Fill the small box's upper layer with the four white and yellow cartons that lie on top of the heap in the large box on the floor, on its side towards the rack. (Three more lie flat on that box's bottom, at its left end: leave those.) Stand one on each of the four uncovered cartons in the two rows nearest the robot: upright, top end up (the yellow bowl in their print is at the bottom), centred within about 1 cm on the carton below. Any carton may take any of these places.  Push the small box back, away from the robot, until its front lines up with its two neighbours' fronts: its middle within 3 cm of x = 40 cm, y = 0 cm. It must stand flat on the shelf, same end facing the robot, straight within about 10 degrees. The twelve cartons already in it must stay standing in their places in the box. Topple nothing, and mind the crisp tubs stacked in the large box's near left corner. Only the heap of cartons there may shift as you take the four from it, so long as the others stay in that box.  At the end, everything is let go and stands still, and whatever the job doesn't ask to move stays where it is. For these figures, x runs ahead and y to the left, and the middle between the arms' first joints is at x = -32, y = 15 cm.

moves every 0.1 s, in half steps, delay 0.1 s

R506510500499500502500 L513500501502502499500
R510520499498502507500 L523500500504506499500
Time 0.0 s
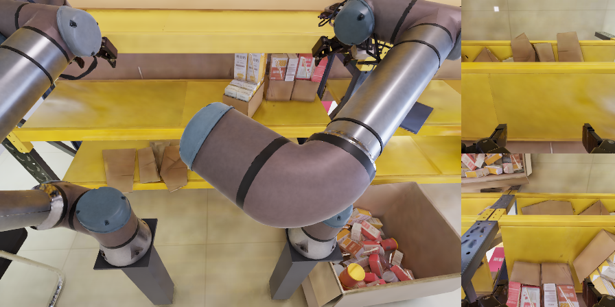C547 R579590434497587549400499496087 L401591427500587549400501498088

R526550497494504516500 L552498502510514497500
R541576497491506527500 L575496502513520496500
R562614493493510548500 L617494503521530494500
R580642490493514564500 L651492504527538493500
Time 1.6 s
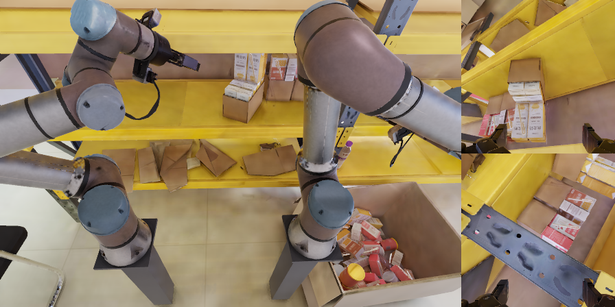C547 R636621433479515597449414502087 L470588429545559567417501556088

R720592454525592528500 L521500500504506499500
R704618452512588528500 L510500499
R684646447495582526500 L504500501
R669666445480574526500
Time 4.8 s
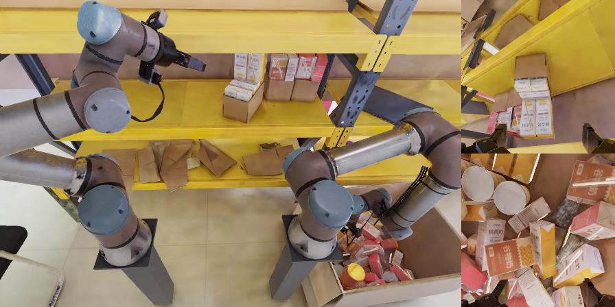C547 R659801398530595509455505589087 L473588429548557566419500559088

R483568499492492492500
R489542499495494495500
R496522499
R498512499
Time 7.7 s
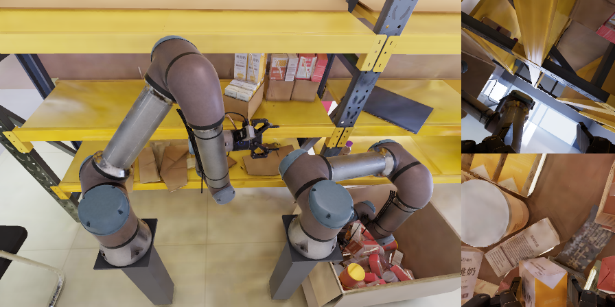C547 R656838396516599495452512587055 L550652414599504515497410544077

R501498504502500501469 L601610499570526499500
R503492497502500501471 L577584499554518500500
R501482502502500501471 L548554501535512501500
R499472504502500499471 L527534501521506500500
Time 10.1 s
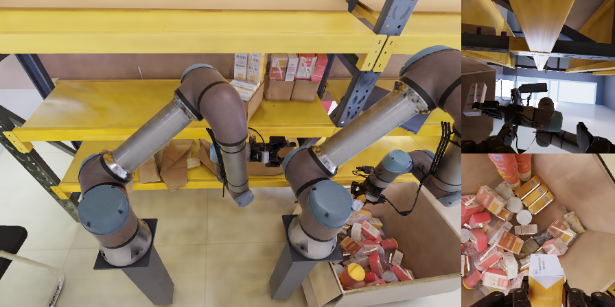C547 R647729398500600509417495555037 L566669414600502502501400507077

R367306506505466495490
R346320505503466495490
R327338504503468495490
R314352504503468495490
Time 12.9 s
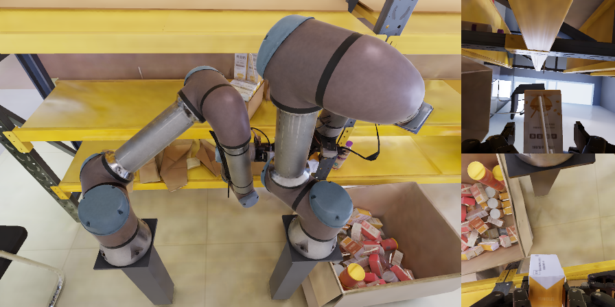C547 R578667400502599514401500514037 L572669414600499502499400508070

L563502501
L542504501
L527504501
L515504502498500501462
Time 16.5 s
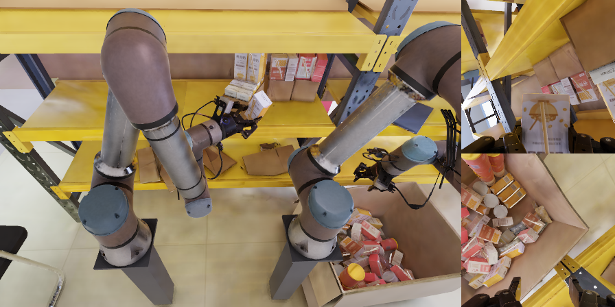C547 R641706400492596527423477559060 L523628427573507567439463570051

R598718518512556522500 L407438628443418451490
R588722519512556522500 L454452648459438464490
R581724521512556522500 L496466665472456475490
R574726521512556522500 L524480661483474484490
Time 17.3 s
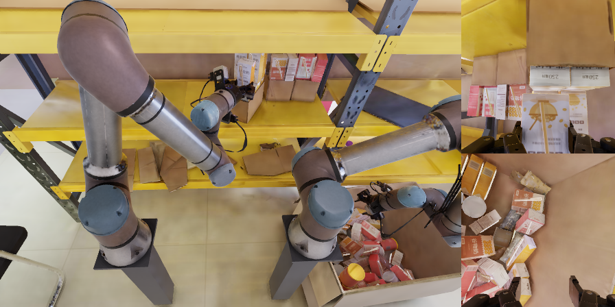C547 R662759405490591541462459583060 L516619459543516589410500544051

R540732541509546518500 L512500536
R527728551509540516500 L505500519
R514726558508536514500 L501500510
R506702559508530512500 L499500504
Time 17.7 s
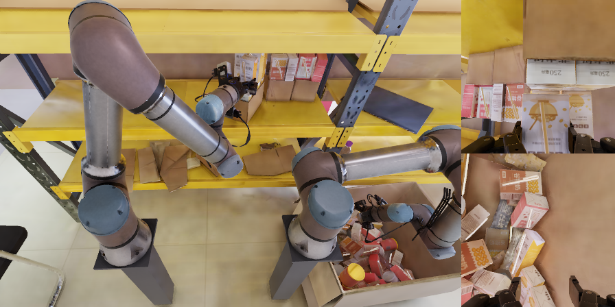C547 R668787410492588546482453587060 L518619465543516589410500543051

R499682556507524509500
R496640545504518507500
R495606535504512505500
R496568524501508504500
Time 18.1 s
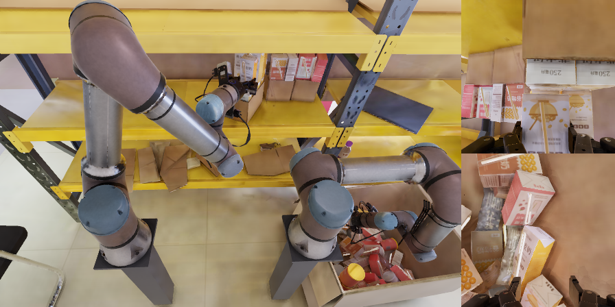C547 R668809416493587549494450587060 L519620465543516589410500543051

R497540513
R500522508
R499512504
R501506502
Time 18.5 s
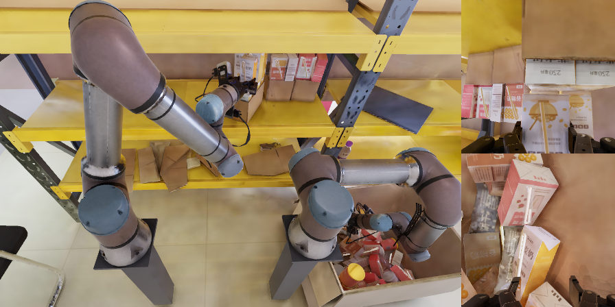C547 R668815419493587550497450587060 L518620465543516589410500543051

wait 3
R501512504 L506498507
R500524506 L510498514
R499548513 L518498526
R497570519 L523500539
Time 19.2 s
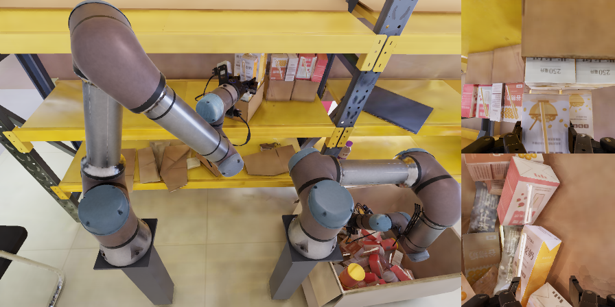C547 R668816419493587550497450587060 L519619466543516589410500543051

R497574519 L525502545
R499572517 L526504549
R497560511 L523506546
R498550507 L522510542
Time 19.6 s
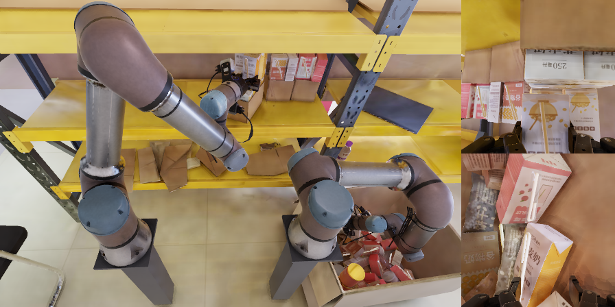C547 R668825421493587550497450587060 L522619471543516589410500543051

R498534501 L514512529
R497522497 L510514520
R497512488 L507512510
R495504483 L504508505
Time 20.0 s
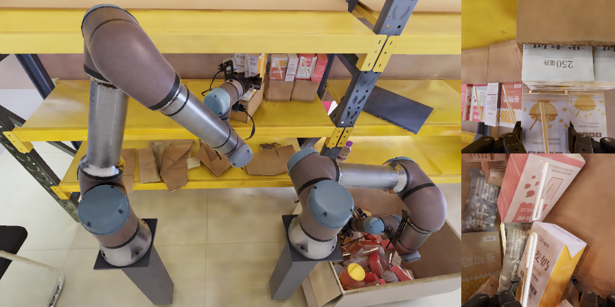C547 R668829422493587550497450587060 L523620475543516589410500543051

R496498476 L502506501
R496496470
R494494471497498497500 L501502502500500500514
R493492475495496495500
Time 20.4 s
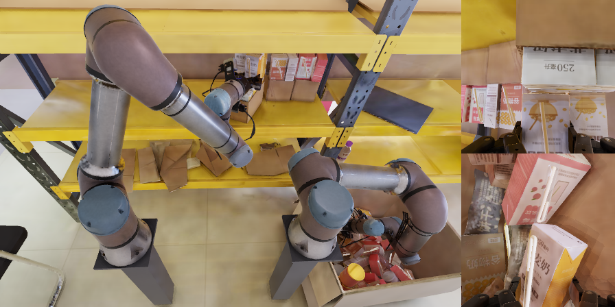C547 R667830420493586550497450586061 L524621475543516589410500543051

R491490482488492495500 L495502491
R489488489486490494500 L491502482
R482486495481488493500 L480502458
R477486500481486493500 L472502437500500500490
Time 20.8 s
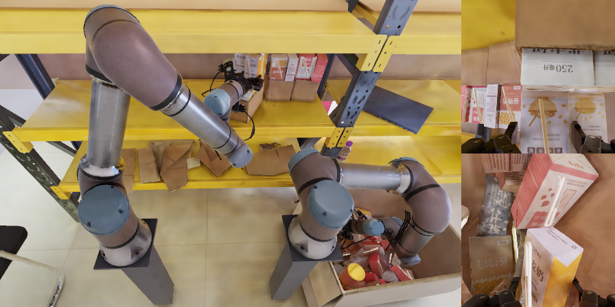C547 R665829417493588546494453588060 L523621474543516589410500543065

R469488502481486493500 L455502405500500500490
R461490502481488493500 L443500377500500500490
R461492502484490494500 L446506357505506503514
R461494502486490496500 L451510346510514507519
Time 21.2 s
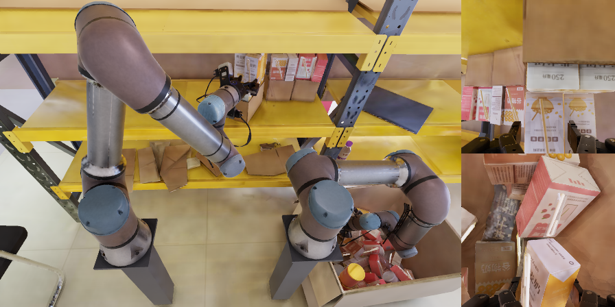C547 R662828417493592539488461591060 L519621464543516589410500543056

R473494501491494496500 L487522348521534517522
R484496502495496497500 L519534353532550524522
R494496502498498499460 L554546356542570532511
R499496502499498498460 L580556355550582538500
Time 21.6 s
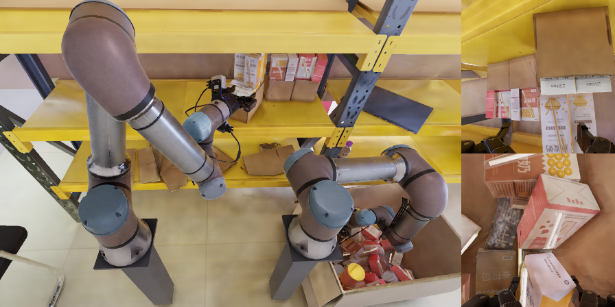C547 R657827417494594534485465592060 L516623446552512584416491553077

R502496501499500498460 L597568357559590542500
R502498501 L606576358564594544500
R504498501499500498468 L614590371572592542500
R504498501500500500471 L619604382577592539500
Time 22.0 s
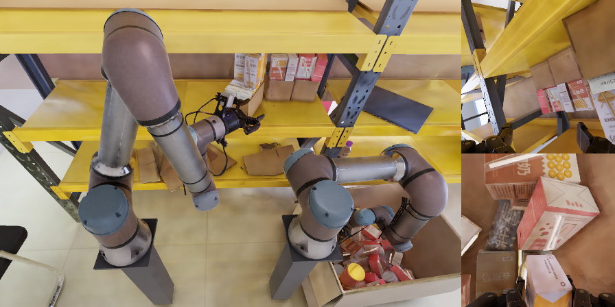C547 R657827417494594534484465592047 L528631430578507563443465574077

R499486498498500507473 L628620402584588533500
R495482497496500514475 L634636421589584527500
R484468494491500527477 L636650444591576520500
R473456493488500541479 L635658463592570516500
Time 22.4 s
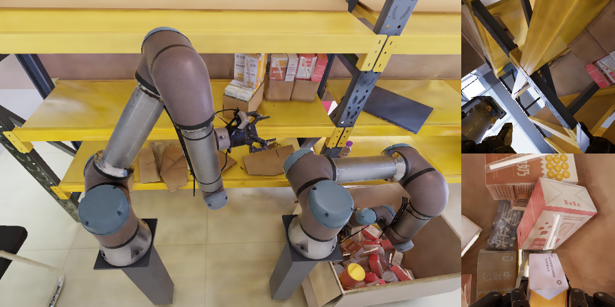C547 R657826417492594533485466593039 L543644417595504531479433572077

R461438488487500549482 L621648479584560510500
R452422482486500554483 L607636489574552506500
R449392475488500541483 L581608494557540505500
R452364468491500527490 L562584497542530503500
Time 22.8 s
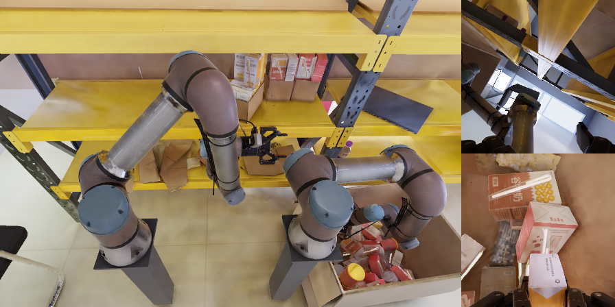C547 R653820416474592528491468594037 L559661414600503506499411546077

R467328463496496514490 L539556498527520501500
R481298462499492502490 L522534498515512502500
R491280461500478494490 L510520499508506500500
R498268463502466485490 L504512501
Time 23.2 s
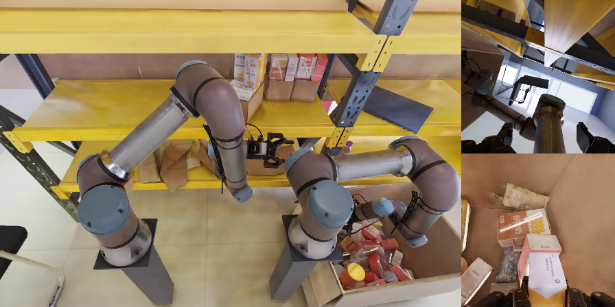C547 R648801412466591525492470595037 L565669413600503497504406533077

R502262464505456480490 L502508499
R502260464506448476490 L500506500
R503258466505444474490 L500504500
R503258466505442474490
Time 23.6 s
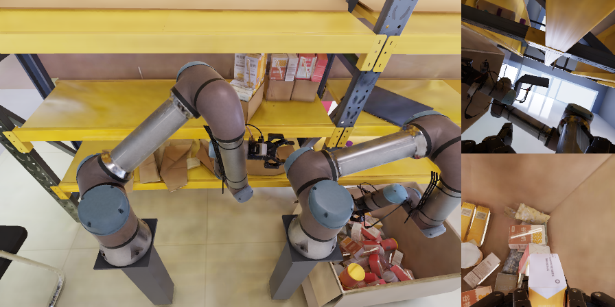C547 R648773408469593521474470592037 L565669413600503496504405532077

R497258466505440472490
R491258467505440472490
R471262471507440471490
R453264472507440471490
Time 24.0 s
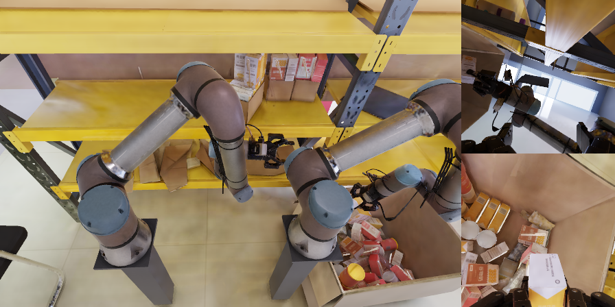C547 R648744404475595517450473582037 L565669413600503496504405532077

R425274477507440471490
R401282480505440472490
R372300486505442474490
R350316490505444474490
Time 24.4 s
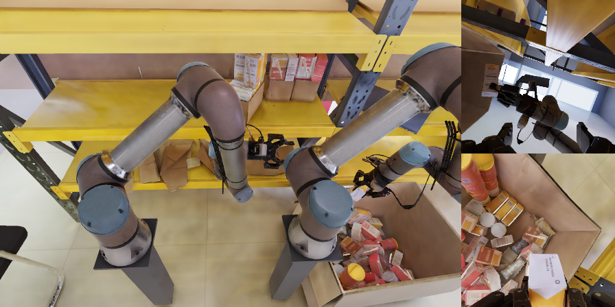C547 R641716401483598514428478566037 L565670413600503496504405532077

R329334496506448476490
R315346498504450476490
R305356500504452478490
R301362501504452478490
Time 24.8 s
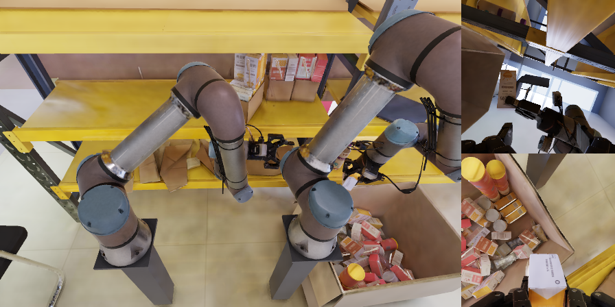C547 R622695400490599513413485548037 L565670413600503496504405532077

R301366501504454478490
R301370501505454480490
R319382498505460480490
R335394498503464482490
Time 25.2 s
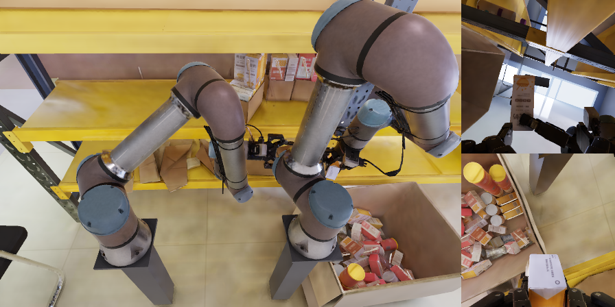C547 R598678401497599513405493529037 L565670413600503496504405532077

R371418498503472487490
R402438498502478491490
R437460497500486494490
R464474498501492496490
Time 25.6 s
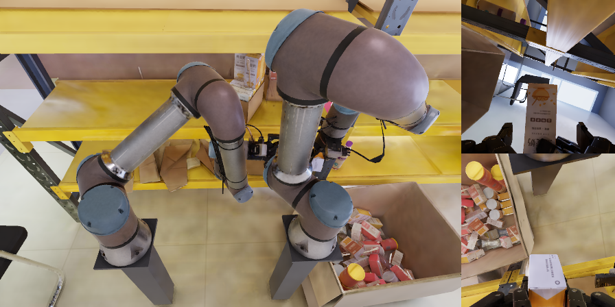C547 R582668401501599514401498517037 L565670413600503496504405532077

R481486499
R492492500
R496496501
hold
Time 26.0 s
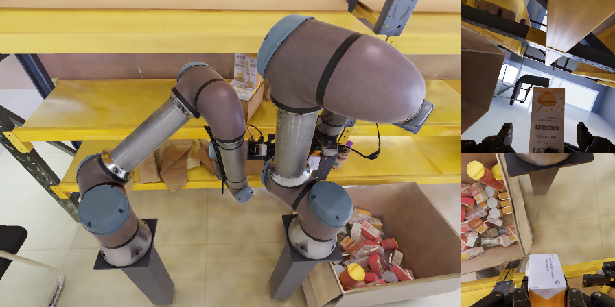C547 R578666401502599514401500514037 L565670413600503496504405532077

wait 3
L508498500
L516498500502500499500
L539494498505498496492
L561490496508498492492
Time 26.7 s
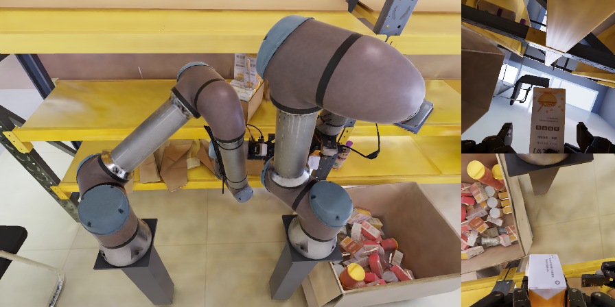C547 R578665401502599515401500514037 L566670414600503496504405532077

L576490496508498492492
L584496495507498494490
L574498496505500496500
L563500497
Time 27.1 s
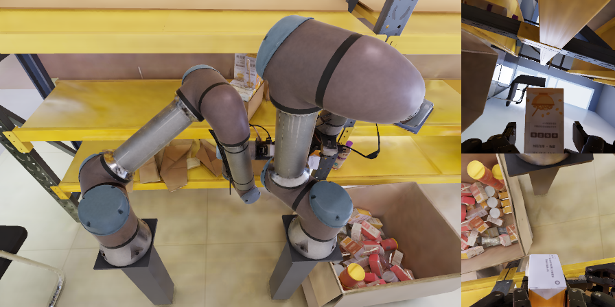C547 R578665401502599515401500514037 L574668413600500497501404529069

L543502498
L527502499
L514504498500500500464
R500500500 L508504498500500500464
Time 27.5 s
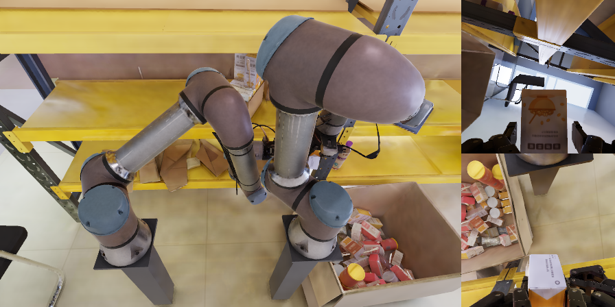C547 R578665401502599515401500514037 L579668413600499497500404528067

R500500500 L504504499500500500464
R500498500 L502504499
L502504499500500500475
L502502499500500500480
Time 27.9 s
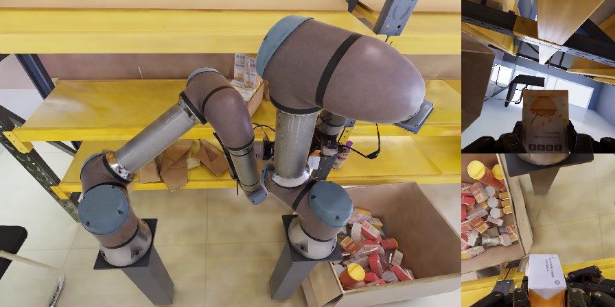C547 R578665401502599515401500514037 L580668413600499497500404528051

R499498498501500502523 L501504498500500500480
R499500498501500502523 L501504498500500500480
R499500498501500502523 L501504498
R498500499500500500523 L502504499
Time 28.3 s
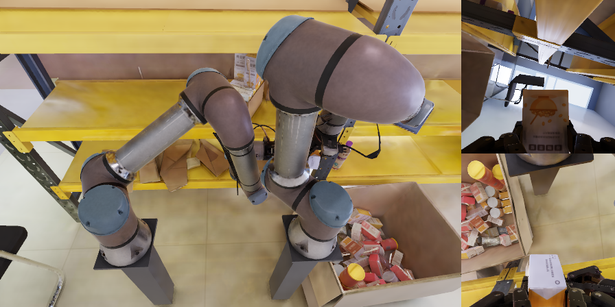C547 R578665401502599515401500514038 L580668413600499497500404528051

R498490499500500500521 L500504500
R500478500500500500505
R500448500
R500418500
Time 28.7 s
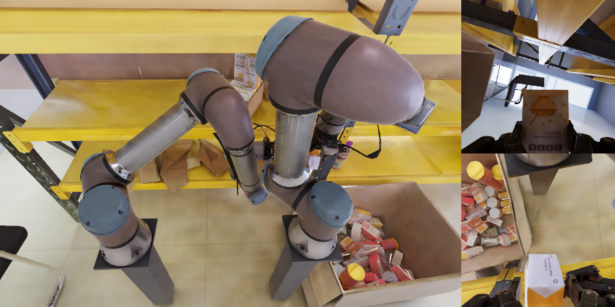C547 R578664401501599515401499514060 L580668413600499497500404528051

R510406499 L490502501
R520400497 L478502502
R550420492 L448500506
R578442489 L418500510
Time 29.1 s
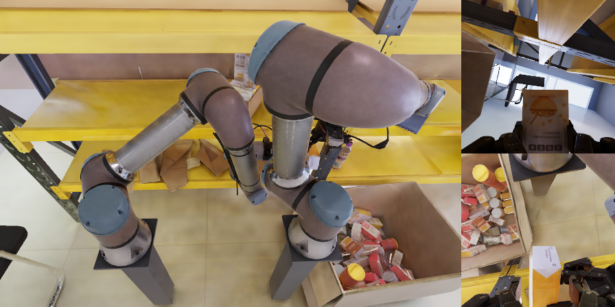C547 R579654401501599515401499514060 L579668413600499497500404528051

R616466484502502499511 L383480514487492499490
R644482481502504501511 L356458513477486500490
R653522484506518507511 L349420509452472499490
R654556486511532511511 L347388503434460500490
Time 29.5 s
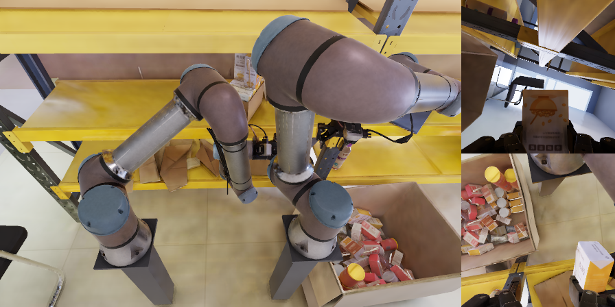C547 R591648399501599515401499515063 L567667414600499499500405532051

R647602492517550518505 L349362502416448496490
R643636498523564525500 L351346502405442495490
R639662501526576528500 L343346517403434487490
R638678503529582531500 L334350530403428479490
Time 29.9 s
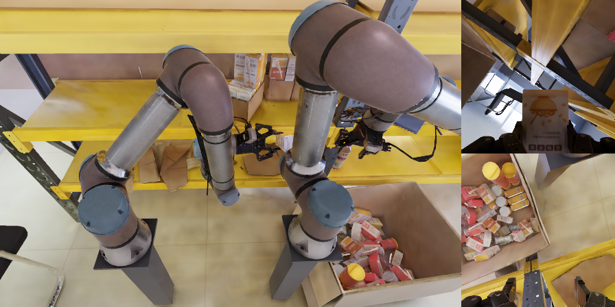C547 R609658399498598521406491532071 L549652415598502519490420559051

R636686504530586533500 L324366555411422471490
R634690504532588533500 L317380574419418462490
R633694507532588535500 L312396594430414457490
R631696509532590535500 L310408607437410453490
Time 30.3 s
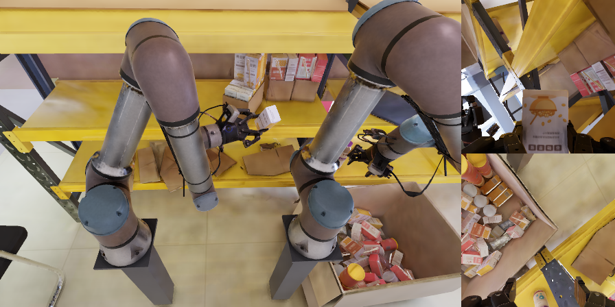C547 R626680399495594535425474560071 L530635421588505548461449577051

R626700513533594537500 L313418612443410451490
R623702518533596537500 L316422615447410450490
R615706524535600538500 L344434626455418457490
R610708530536602540500 L373442639460428461490
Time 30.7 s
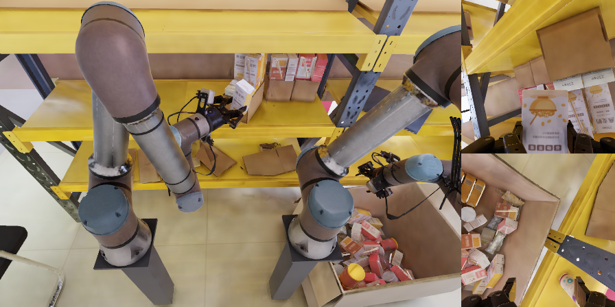C547 R642704401498587549457455578071 L508624435565506575427479565051

R601712536538606541500 L428458653471448471490
R594714540540608541500 L477470664480464481490
R587716544541610543500 L513482658488478487490
R582716548541612543500 L533492649494488493490
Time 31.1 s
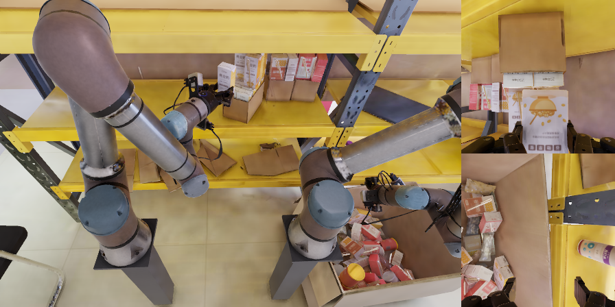C547 R655729405508579561502439579071 L497619452546510588412497547051

R577716551541610543500 L536498621497494497490
R573718554541608543500 L530500593
R571718553538600539500 L521502561
R571720553535592536500 L512500536
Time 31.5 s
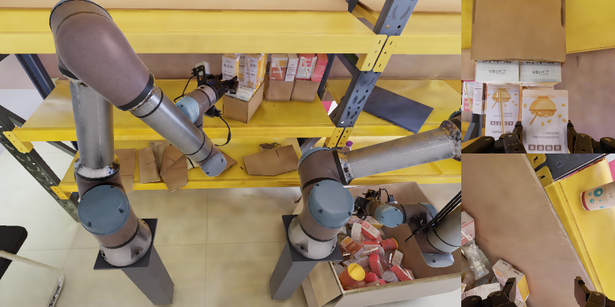C547 R665755411525572565546432557071 L501618467543511590410500543051

R568720550531580531500 L507500519
R565718546526570526500 L503500510
R557698542522556521500 L502500506
R549678536517546516500
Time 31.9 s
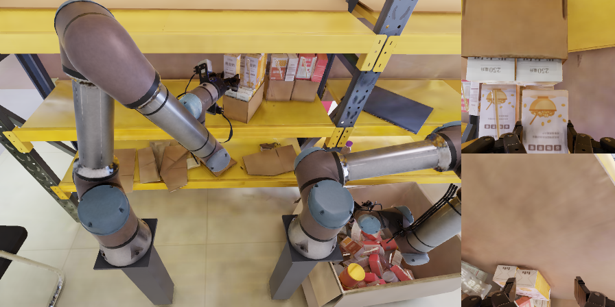C547 R673781417538568563570435528071 L503618471543511590410500543051

R537638527514532513500
R527606522508524508500
R516568514505514505500
R508542508503508503500
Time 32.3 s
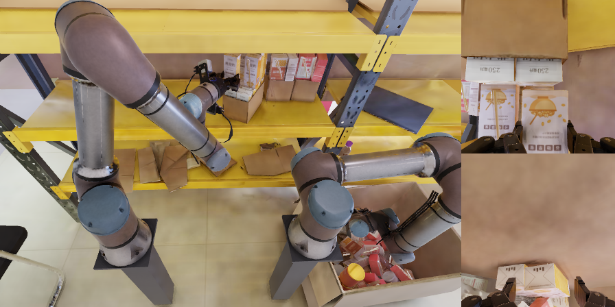C547 R679799421544566561577438512071 L503618471543511590410500543051

R503522503
R501512502
R498506501
R498504501
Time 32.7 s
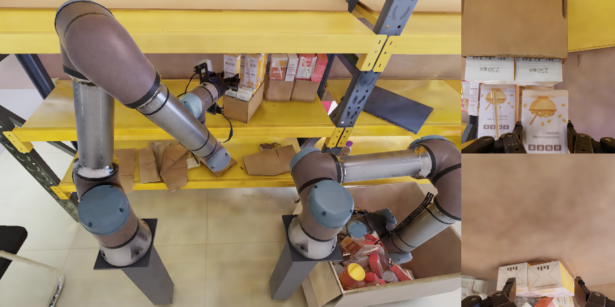C547 R680802421545566560578438510071 L503618471543511590410500543051

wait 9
R511506501 L504500507
R521512502 L506500515
R539524506 L512500530
R552532506 L518502543
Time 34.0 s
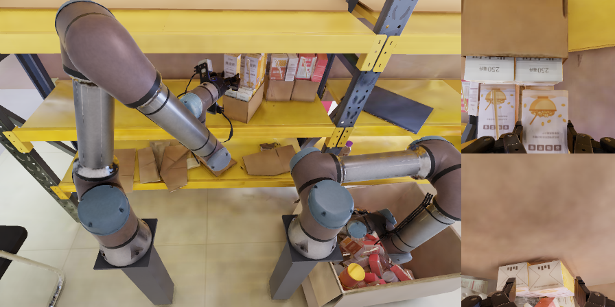C547 R680803421545566560578438510071 L503618472543511590410500543051

R548532509 L522502548
R541530512 L525504551
R528524511 L525506545
R518518512 L523508539
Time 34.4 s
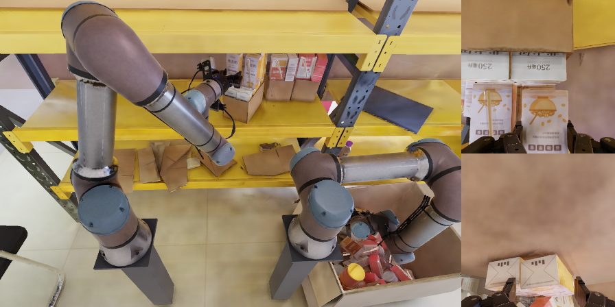C547 R686807422545566560578438510071 L505619477543511590410500543051

R510512507 L518510526
R505506505 L513512517
R505500503 L508510508
R505494503 L505508505
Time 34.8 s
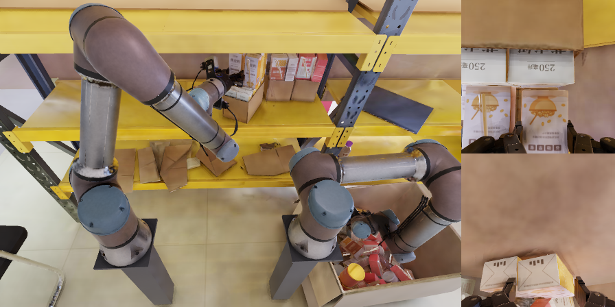C547 R688809423545566560578438510071 L508620480543511590410500543051

R509488504 L502504501
R511482503
R516476504 L500500500500500500514
R520472505
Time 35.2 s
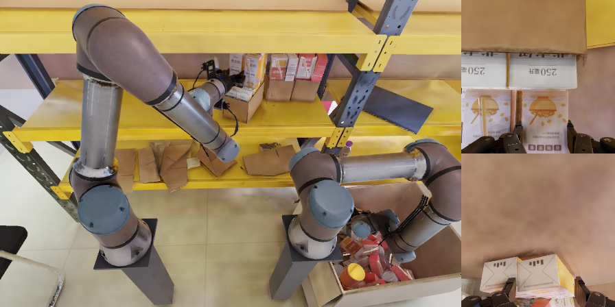C547 R688808424544567560579439510071 L508621481543511590410500543051

R520474505 L495500491
R516476504 L491500484
R513482503 L481500462
R511486501 L474498443500500500490
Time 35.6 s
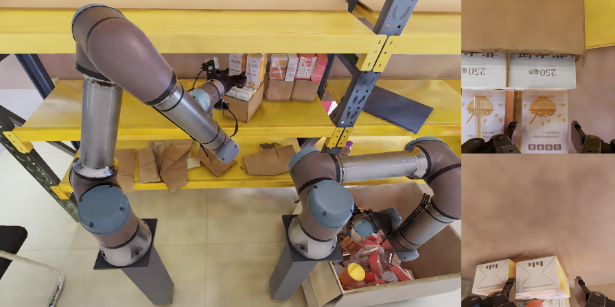C547 R689806424544566560578439510071 L508621480543511590410500543065

R508490500 L459498414500500500490
R506492500 L447498390500500500490
R506494500 L443500383
R506494500 L442500381
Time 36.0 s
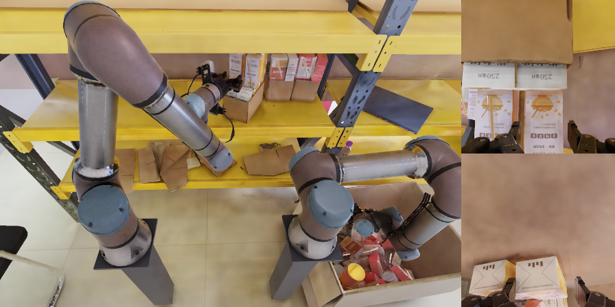C547 R690805424544566560578439510071 L504620471543511590410500543056

R504496501 L452500401
R504498499 L462500421
L473500449
L483500469
